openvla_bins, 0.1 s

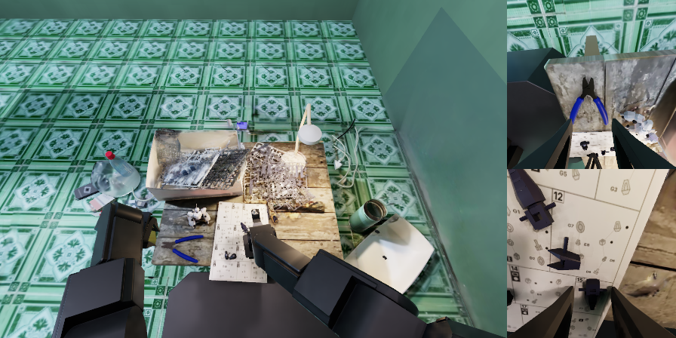R 23 266 748, 1 51 86, 99 -15 8, 38. L -308 211 696, 23 50 83, 9 -86 50, 40. Base. Camera 798, 0 -50 -86

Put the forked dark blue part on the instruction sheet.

124 118 122 132 125 129 100 128 128 128 128 128 128 108 128 128 128
